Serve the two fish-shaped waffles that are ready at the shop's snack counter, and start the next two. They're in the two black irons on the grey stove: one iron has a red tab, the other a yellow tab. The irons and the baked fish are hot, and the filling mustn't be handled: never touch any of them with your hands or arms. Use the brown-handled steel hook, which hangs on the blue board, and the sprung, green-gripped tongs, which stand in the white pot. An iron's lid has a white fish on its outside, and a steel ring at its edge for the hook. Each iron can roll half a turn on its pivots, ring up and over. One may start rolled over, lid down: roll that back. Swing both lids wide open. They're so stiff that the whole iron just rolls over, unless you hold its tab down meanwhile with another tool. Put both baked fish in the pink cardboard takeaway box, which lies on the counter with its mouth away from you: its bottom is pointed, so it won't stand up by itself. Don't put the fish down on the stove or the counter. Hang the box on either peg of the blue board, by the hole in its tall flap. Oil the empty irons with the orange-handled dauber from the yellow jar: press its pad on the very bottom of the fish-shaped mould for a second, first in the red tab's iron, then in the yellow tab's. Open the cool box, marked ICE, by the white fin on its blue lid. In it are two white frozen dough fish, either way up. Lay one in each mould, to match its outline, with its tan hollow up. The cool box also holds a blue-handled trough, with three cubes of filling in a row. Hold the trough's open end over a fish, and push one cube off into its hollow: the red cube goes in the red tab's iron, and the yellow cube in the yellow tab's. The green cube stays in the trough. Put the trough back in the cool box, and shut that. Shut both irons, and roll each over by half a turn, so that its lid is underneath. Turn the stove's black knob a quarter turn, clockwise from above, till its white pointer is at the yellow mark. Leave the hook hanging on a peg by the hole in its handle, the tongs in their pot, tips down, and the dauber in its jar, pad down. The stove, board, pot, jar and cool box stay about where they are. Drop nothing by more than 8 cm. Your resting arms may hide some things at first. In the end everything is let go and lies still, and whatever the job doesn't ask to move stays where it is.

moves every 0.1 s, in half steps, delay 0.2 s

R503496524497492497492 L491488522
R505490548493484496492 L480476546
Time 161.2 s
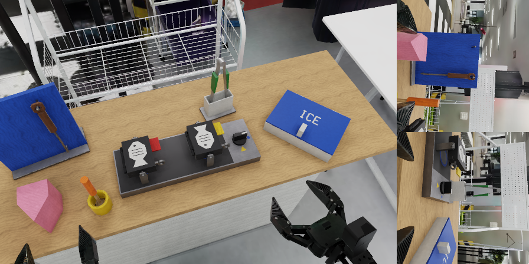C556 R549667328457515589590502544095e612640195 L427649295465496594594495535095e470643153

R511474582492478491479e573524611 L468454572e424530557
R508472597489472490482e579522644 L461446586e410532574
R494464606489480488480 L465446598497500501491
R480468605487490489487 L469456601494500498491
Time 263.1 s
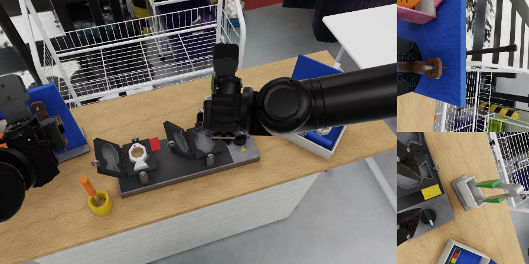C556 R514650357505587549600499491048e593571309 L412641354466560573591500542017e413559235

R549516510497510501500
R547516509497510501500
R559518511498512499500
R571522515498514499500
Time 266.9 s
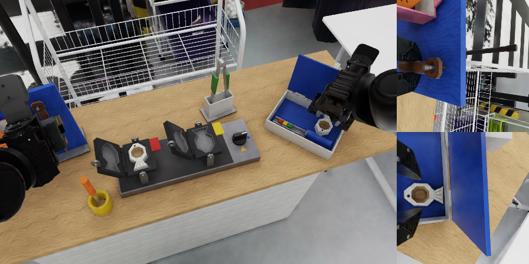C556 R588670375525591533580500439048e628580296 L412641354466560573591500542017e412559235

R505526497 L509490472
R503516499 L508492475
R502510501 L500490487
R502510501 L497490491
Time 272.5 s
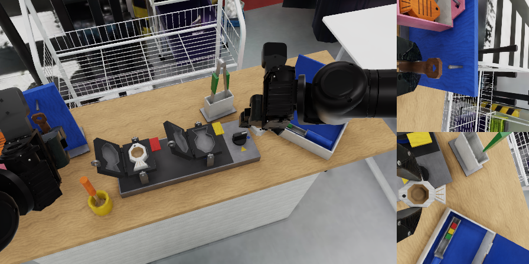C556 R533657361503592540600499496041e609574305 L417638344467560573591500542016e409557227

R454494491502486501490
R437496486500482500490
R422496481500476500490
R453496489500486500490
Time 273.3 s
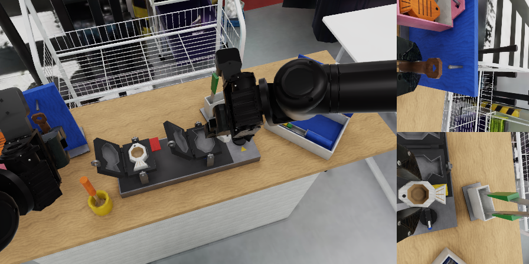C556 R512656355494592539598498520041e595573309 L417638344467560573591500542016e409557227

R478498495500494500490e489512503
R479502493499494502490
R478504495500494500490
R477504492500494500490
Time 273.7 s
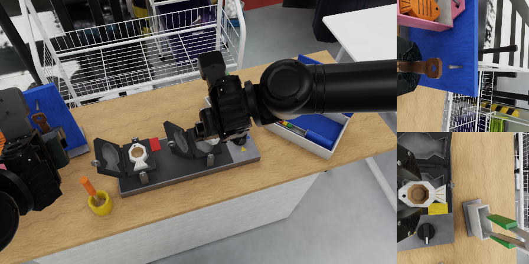C556 R506656354491592539597499526041e591574309 L417638344467560573591500542016e409557227

R482502496500496500490
R490506499
R492512497
R496516499
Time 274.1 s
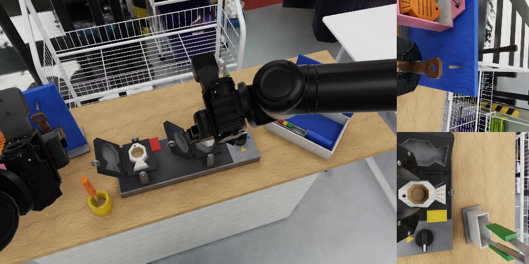C556 R503657353490592539596498529041e589574310 L417638344467560573591500542016e409557227

R498514499
R498506499
hold
hold
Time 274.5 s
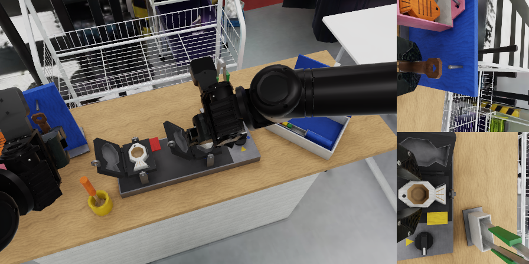C556 R503660353490592539596498529041e588575310 L417638344467560573591500542016e409557227

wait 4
R498506499
R498512499500498500490
R500516500
R502516501
R502510501500500500514
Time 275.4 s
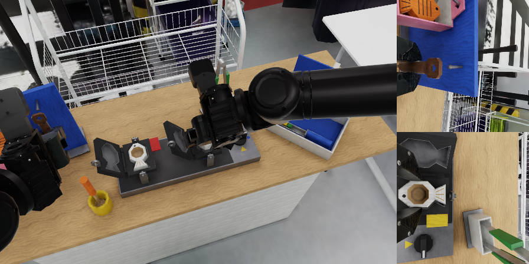C556 R502661353489591539596499529041e588576310 L417638344467560573591500542016e409557227

R502504501500500500508
R502502501500500500507
hold
hold
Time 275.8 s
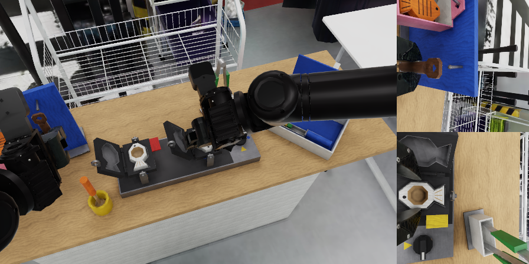C556 R502662353489591539596499530048e588576310 L417638344467560573591500542016e409557227

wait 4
R503484499
R502466501
R508456503499498502500
R513458504
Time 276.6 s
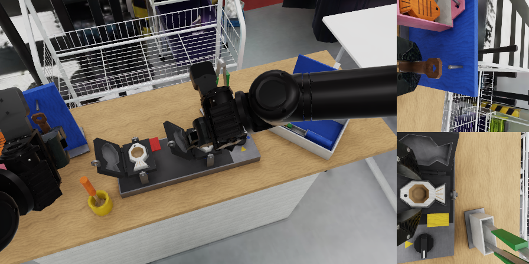C556 R503660353490592539596498529048e590575310 L417638344467560573591500542016e409557227

R535478508499492502500
R548494508497486503500
R566508511494484504491
R570510511496484505491
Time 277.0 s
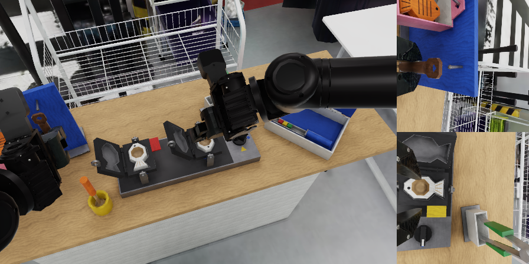C556 R508655354486592537594500534048e595573309 L417638344467560573591500542016e409557227

R572508511497484503493
R569508508495482503491
R570508513494484504493e554514482
R573510514496484505495e553518480
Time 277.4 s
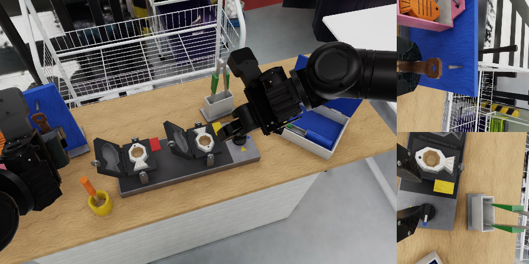C556 R523658356478592531588505547039e609573305 L417638344467560573591500542016e409557227

R542506508497490503500
R544504508497490503494
R556504510497486503495
R577508517495486503500
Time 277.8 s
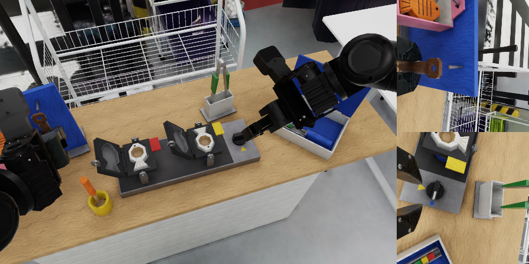C556 R534660357472592526582509556033e617575302 L417638344467560573591500542016e409557227

R542502508497490503500
R545502511497492501500
R556504510495484503500
R575506516495486503500
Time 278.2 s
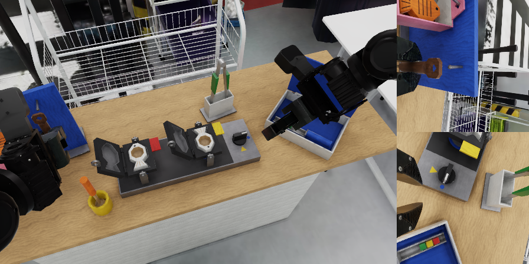C556 R545662359468593520576512563029e622575299 L417638344467560573591500542016e409557227

R545502511497492501500
R544504508496490501500
R556506508496484501500
R576508513494486500500
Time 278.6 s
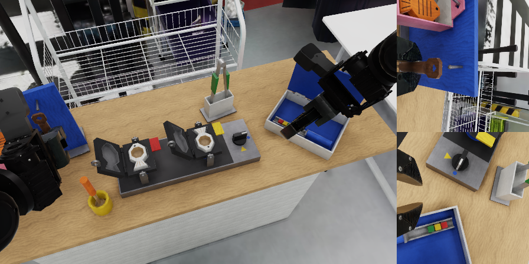C556 R556663361465593514569515571029e625575297 L417638344467560573591500542016e409557227

R544506506496492501500
R539504509497494501500
R542504508497490501500
R547506509496492499500
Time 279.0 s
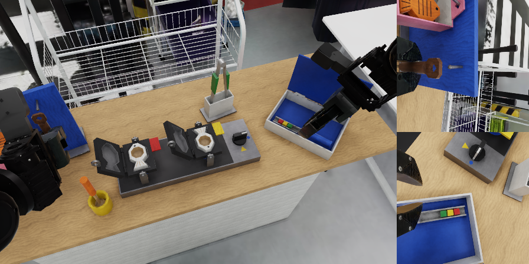C556 R567665363464593508563518576029e627575296 L417638344467560573591500542016e409557227

R535504508496492499500
R529502508497494501500e505510497
R517500506e506510496
R511502504499498502500
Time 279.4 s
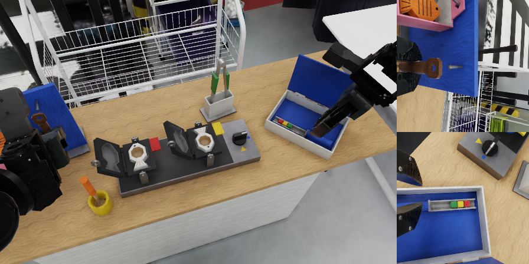C556 R576666364464593503558520579029e628576295 L417638344467560573591500542016e409557227

R511500504
R516502503500496500500
R518502504
R515500505498498499500
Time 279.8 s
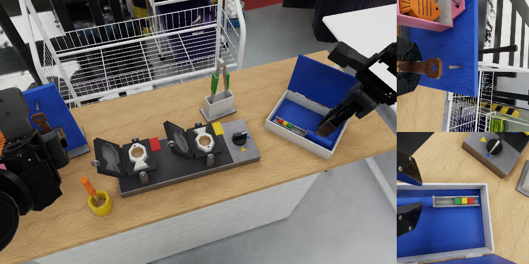C556 R578666364463593502556521580029e629577294 L417638344467560573591500542016e409557227

R515500505498498499500
R509500505
R505500504
R501498503
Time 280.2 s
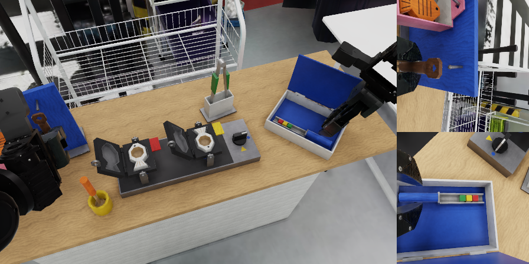C556 R581667364463593500554521581029e629577294 L417638344467560573591500542016e409557227

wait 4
R499514502
R497526503
R496526499
R496522499
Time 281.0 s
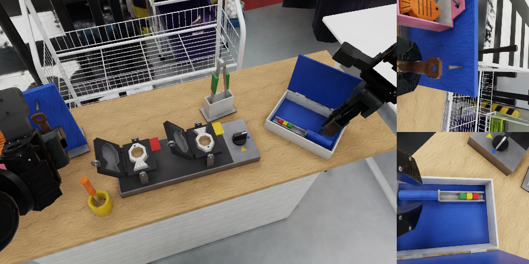C556 R581668365463593501555521581029e629577295 L417638344467560573591500542016e409557227

R496520501
R496518501
R496510499
R496510499
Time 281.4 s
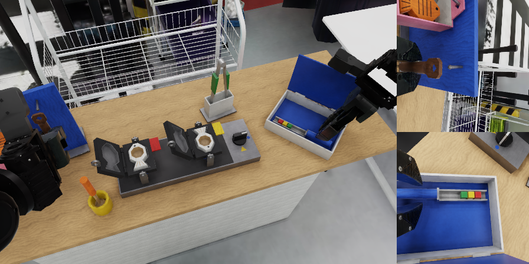C556 R580673365463593500555521581029e628579295 L417638344467560573591500542016e409557227

R496512501
R496514501
R496512501
R496506499
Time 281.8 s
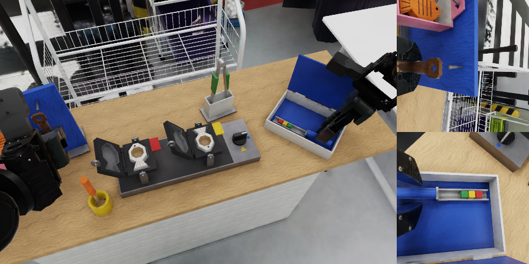C556 R580675365464593500555521581029e628580296 L417638344467560573591500542016e409557227

hold
hold
hold
R498500499502500501471
R498500499502500501471
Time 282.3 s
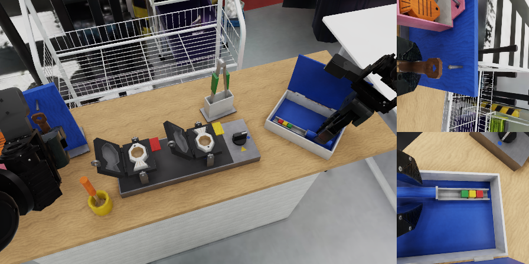C556 R580676365464593500555521581029e627580296 L417638344467560573591500542016e409557227

R498500499500498500479
R498500499500498500486
R499500502500500500486
R502500501500500500486
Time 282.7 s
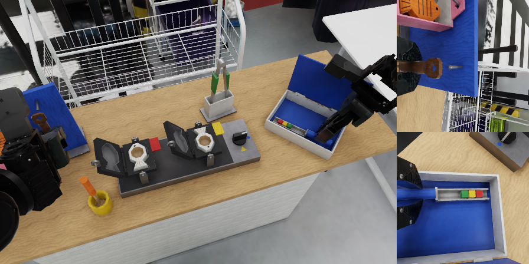C556 R579676365463593501554521582015e628580296 L417638344466560573591500542016e409557227

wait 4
R500486500
R500470500
R499456502
R499448502
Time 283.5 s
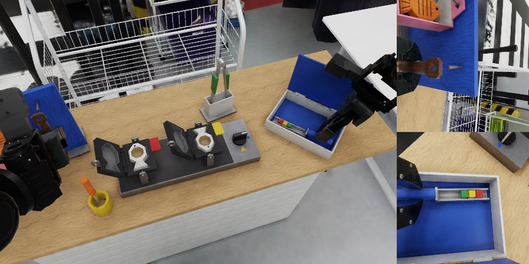C556 R580673365464593500554521581015e628579296 L417638344466560573591500542016e409557227

R499466504
R497486503
hold
hold
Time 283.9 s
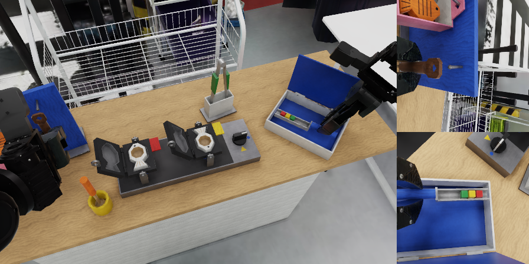C556 R580667365463593501554521582015e629577295 L417638344466560573591500542016e409557227

R497486497
R494472494
R474472483502504501490
R458482469502508501490
R446486459500506500490
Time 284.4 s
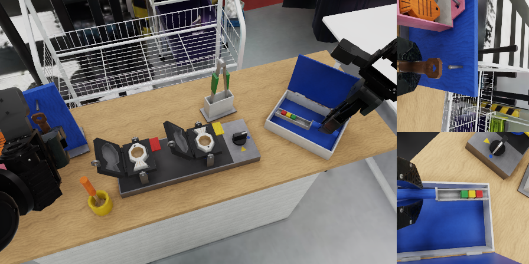C556 R578663364464593502556520581015e629576294 L417638344466560573591500542016e409557227

R443484456500506500490
R452488461500506500490
R454488461500506500490
R449488458500508500490
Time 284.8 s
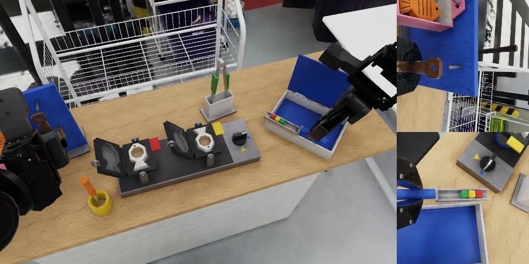C556 R567661355464593504560520577015e630575293 L417638344466560573591500542016e409557227

R452488461500506500490
R454490461500506500490
R449490458500508500490
R451490463
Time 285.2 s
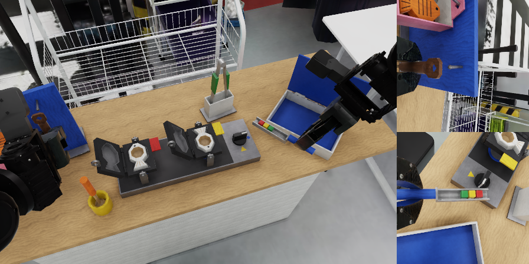C556 R559659348465593506564520574015e631575293 L417638344466560573591500542016e409557227

R451490463500506500490
R446488459502508501490
R453490459500506500490
R453490459500506500490
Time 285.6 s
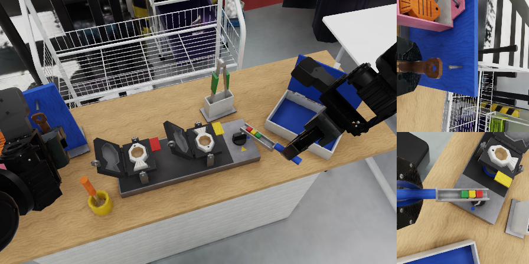C556 R547656339465593509569520570015e630575294 L417638344466560573591500542016e409557227

R449490458501508498490
R453492459501506498490
R453490459500506500490e489508509
R447488457500506500490e486510510
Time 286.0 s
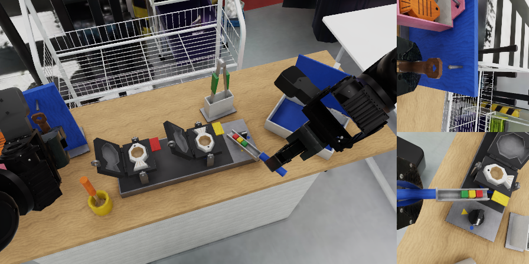C556 R537654331466593511573519566015e628574295 L417638344466560573591500542016e409557227

R449490458500504500490
R449490458500506500490 L513484498499500497490
R447490455500508500490 L525470496500500494490
R451492456500506500490 L528464499502502494490
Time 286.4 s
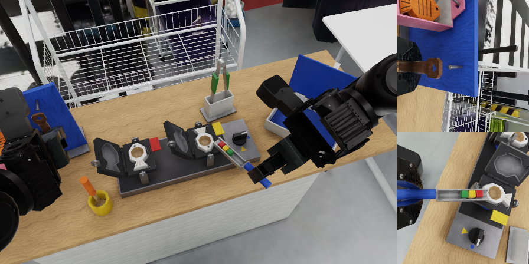C556 R529652325467593513576519562015e625575297 L417638343467560572591500542016e409557227

R455492458500506500490 L532460494500502494490
R451490458500506500490 L541448490499502491490
R451490456500504500490 L547438492501502490490
R449488456500506500490 L545442492501502490490
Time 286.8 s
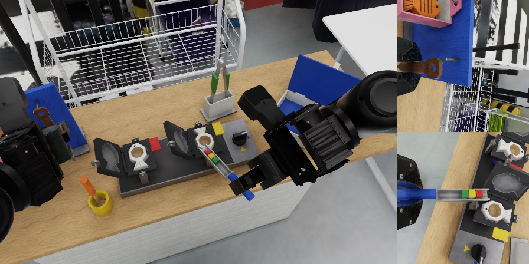C556 R517650315468594515580518557015e619574301 L424629342471563572591495542016e409554224

R444488454500508500490 L545444492499504489490
R451490458500506500490 L538450494501502492490
R447496470500506500490e446516522 L534466494501502490490
R436500477500508500490e433520524 L534484492500502487490
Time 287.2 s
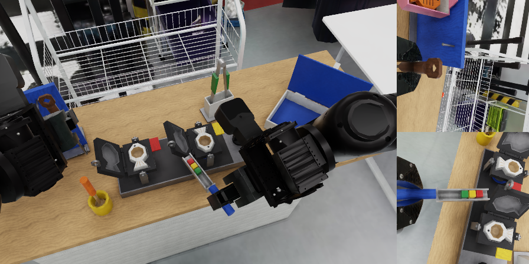C556 R507648307469594517583518553015e610574305 L432618340476564573591488541016e410550220

R443502481500508500490 L527490494499502489490
R445506501500508500490 L535504490501504485490
R437514517500508500490 L542518487499506478490
R445514520500506500490 L540524486498504480490
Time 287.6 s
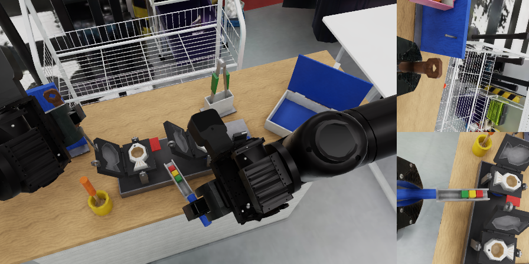C556 R497648304470593519585518549015e600576308 L437616339481566573590481540016e410550219

R456516523500506500490 L540522482499502483490e486526491
R461516527 L542522476499502485490e485528489
R465514524500504500490 L538522475498504487490
R472512520501504498490e470518503 L532516481499504489490
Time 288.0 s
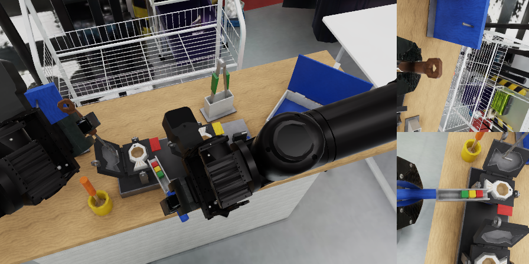C556 R485651308471593520587518545015e588578310 L446621335493568573587468538016e407554217

R479510514e477520501 L526512485499502491490
R482508511 L521510488500500494490
R484504511500502500490 L518508491500500494490
R486504510 L516508490
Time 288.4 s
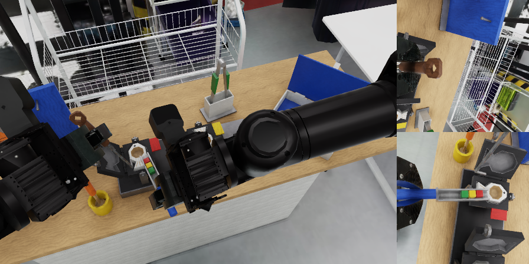C556 R481653311472594521588517544015e583580310 L451623332498569573585463537016e406557215

R487504508499502502490 L513506492499502496490
R487506508 L513506492499502496490
R487506508 L513508492499502496490
R491504508501502498490 L513506494
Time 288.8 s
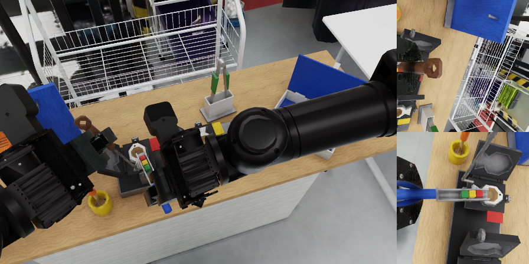C556 R478654313471593521589518543015e581580310 L453624331500569572584461537016e405558215

R497504503 L507504498
hold
hold
hold
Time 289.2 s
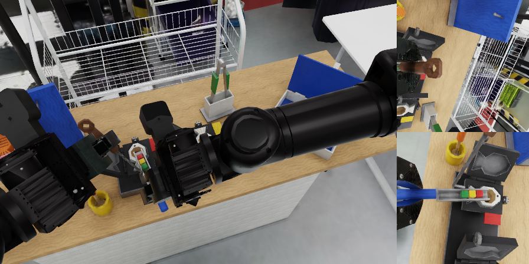C556 R477654314472594521589517542015e579581310 L454625330501569572584460537016e405559215

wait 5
R499506502 L505512497501500498490
R497512503497500501490 L508526496
R497510503 L511534493499502497490
R499504502 L511532493
L506524500
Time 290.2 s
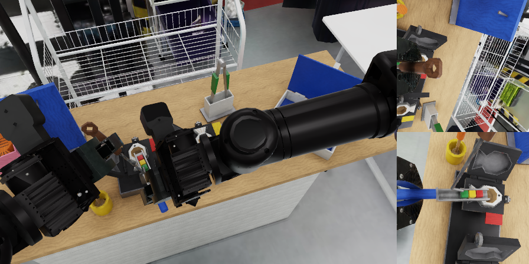C556 R477656314472594520589518542015e579581310 L456628330503569573584459536016e405559216

L503520505
L495510515
L487504521
L489502515
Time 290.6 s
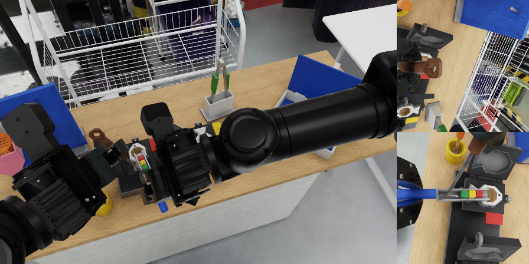C556 R476656314472594520589518542015e579582310 L457632331504569572584458535016e405560218

Re500512500 L491500514
Re500512500 L492502512
L492500510
R499496502 L492502510
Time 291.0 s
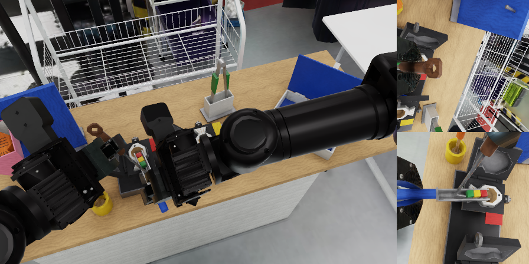C556 R477657314472594520589518542015e579583310 L455632334503569573584458535016e406560220

L494500513
L492500512
L492500512
L496502507
